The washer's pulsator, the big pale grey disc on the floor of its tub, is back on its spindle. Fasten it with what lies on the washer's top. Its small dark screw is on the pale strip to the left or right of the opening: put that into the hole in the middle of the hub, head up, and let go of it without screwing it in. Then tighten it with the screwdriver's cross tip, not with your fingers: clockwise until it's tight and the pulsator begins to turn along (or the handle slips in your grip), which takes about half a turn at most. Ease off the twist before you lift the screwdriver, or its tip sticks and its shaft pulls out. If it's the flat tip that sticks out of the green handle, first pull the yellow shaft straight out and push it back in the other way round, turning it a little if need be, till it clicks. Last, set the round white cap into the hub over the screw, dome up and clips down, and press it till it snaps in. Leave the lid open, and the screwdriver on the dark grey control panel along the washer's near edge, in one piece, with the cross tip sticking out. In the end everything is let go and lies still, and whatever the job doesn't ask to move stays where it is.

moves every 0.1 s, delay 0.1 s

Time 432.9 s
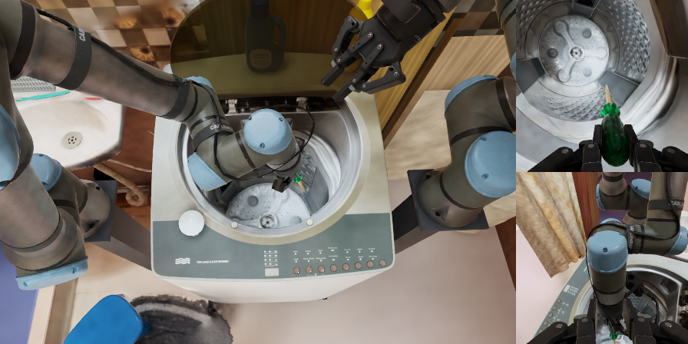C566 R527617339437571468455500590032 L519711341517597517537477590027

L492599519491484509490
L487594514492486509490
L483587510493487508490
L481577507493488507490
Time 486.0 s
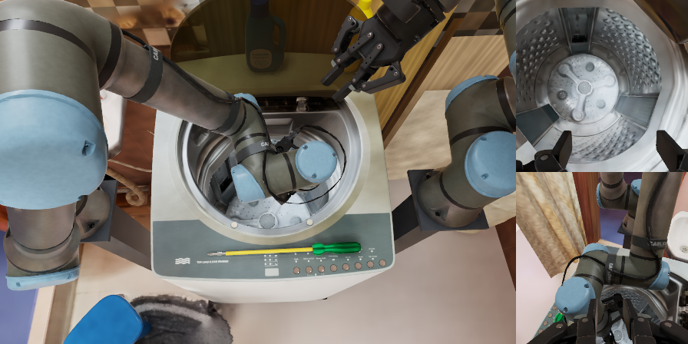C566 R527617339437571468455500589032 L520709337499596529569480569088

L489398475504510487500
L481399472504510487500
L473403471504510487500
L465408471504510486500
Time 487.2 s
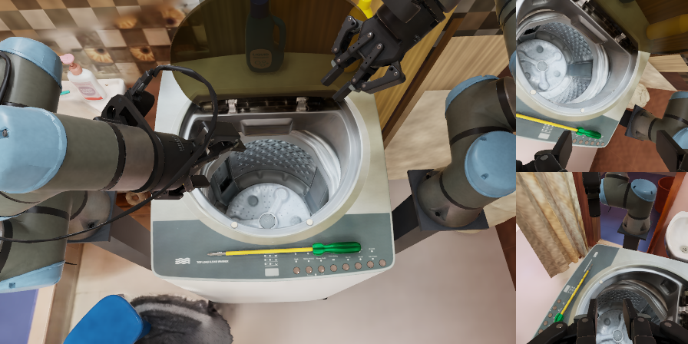C566 R527617339437571468455500589032 L481624309554577533567436538088

L466479489503505493500
L472484492502504494500
L479490494501503496500
L487494497500502497500
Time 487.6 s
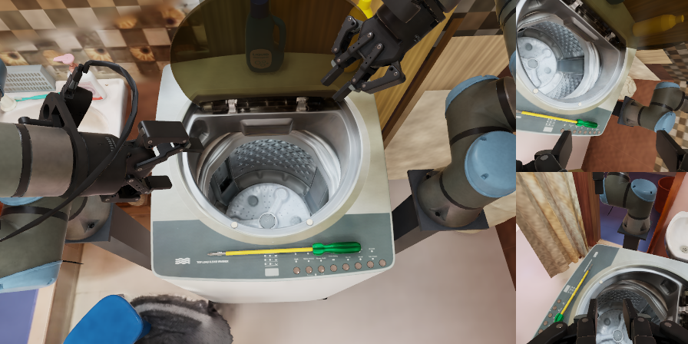C566 R527617339437570468455500589032 L470617306562571532563430532088

L495498498
hold
hold
hold
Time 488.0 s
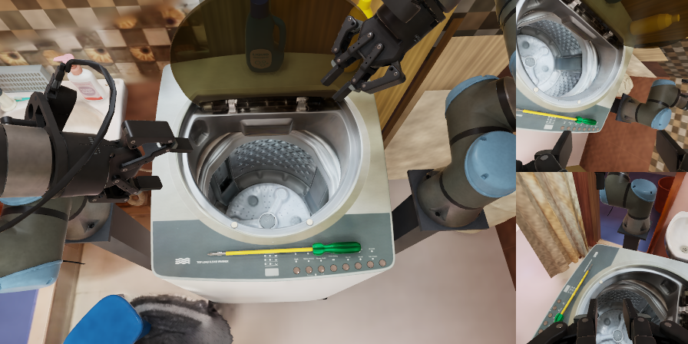C566 R527617339437570468455500589032 L468617305564570531563429532088

hold
hold
hold
hold
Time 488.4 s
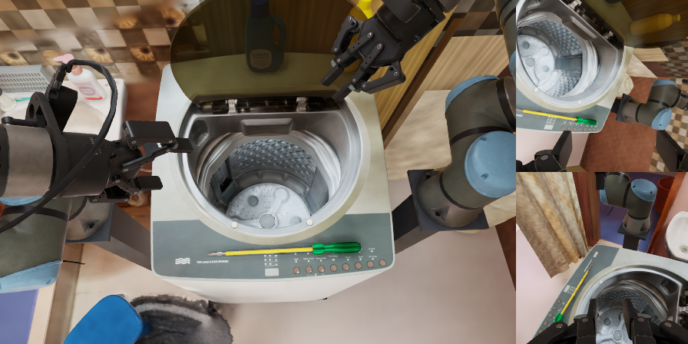C566 R527617339437570468455500589032 L469617305564571531563429532088

hold
hold
hold
hold
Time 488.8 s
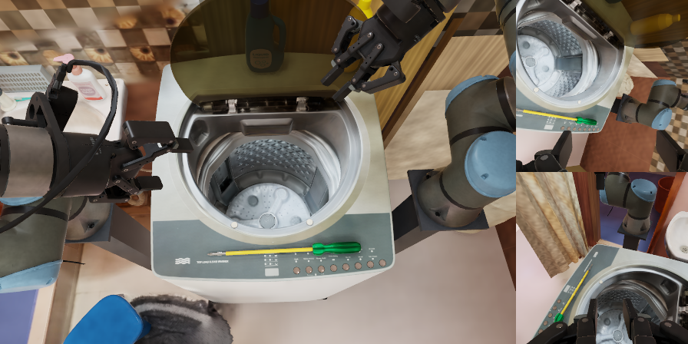C566 R527617339437570468455500589032 L469617305563571531563429532088

hold
hold
hold
hold
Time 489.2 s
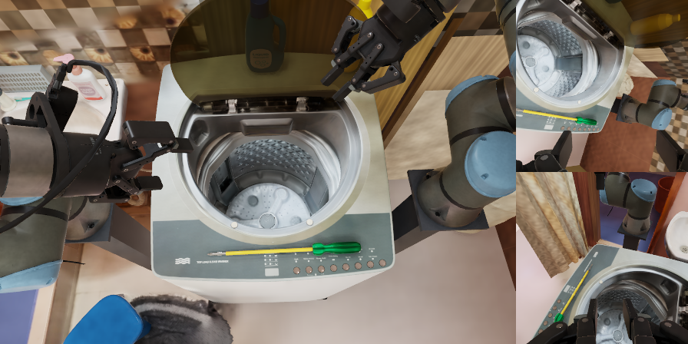C566 R527617339437570468455500589032 L469617305563571531563429532088

done
